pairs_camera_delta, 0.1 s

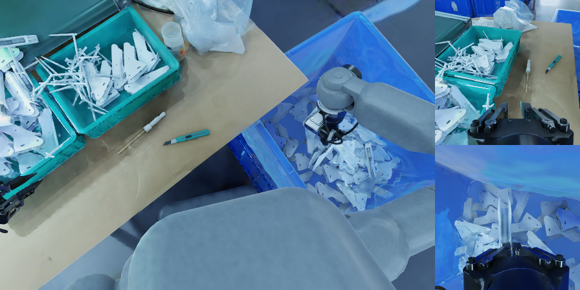R 352 0 967, 22 46 86, -68 -56 48, 2. L -417 77 677, 43 -46 77, 82 55 -13, 21. Camera 857, 0 -24 -97

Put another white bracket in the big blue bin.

R: position x=+31 y=+57 z=+35 rotation rx=-6.8 ry=+6.9 rz=+2.9 grip=-2 | L: position x=+0 y=+0 z=+0 rotation rx=-0.1 ry=-0.1 rz=+0.1 grip=+1
